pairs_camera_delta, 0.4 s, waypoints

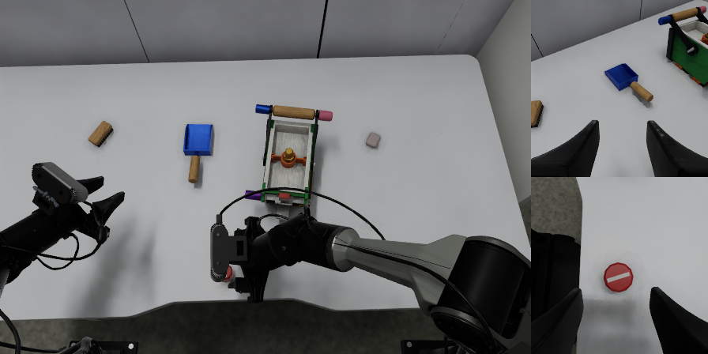R -56 166 786, -50 39 78, -6 -91 41, 57. L -276 24 748, 50 -42 76, 81 53 -24, 43. Camera 853, -1 -40 -92

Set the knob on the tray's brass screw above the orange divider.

R: position x=+2 y=+2 z=+6 rotation rx=+0.0 ry=+0.5 rz=+0.1 grip=+1 | L: position x=+0 y=+0 z=+0 rotation rx=+0.0 ry=+0.0 rz=+0.1 grip=+1
